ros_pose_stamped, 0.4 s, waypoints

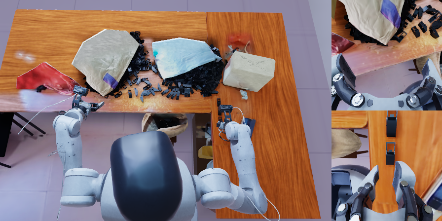R 355 -395 49, 43 7 -90, 2 -100 -7, 26. L 450 336 185, 76 -24 -60, -27 -96 4, 126. Camera 25 -49 1323, 30 -1 -95, 1 -100 1
right_pose: {position: {x: 0.3551, y: -0.3949, z: 0.0490}, orientation: {x: -0.975, y: 0.000, z: -0.220, w: 0.036}}
right_gripper: {position: 0.0261}
left_pose: {position: {x: 0.4498, y: 0.3361, z: 0.1848}, orientation: {x: 0.888, y: -0.114, z: 0.439, w: 0.077}}
left_gripper: {position: 0.1262}

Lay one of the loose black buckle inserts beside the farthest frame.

right_pose: {position: {x: 0.4048, y: -0.3196, z: 0.0564}, orientation: {x: -0.968, y: 0.020, z: -0.247, w: 0.030}}
right_gripper: {position: 0.0317}
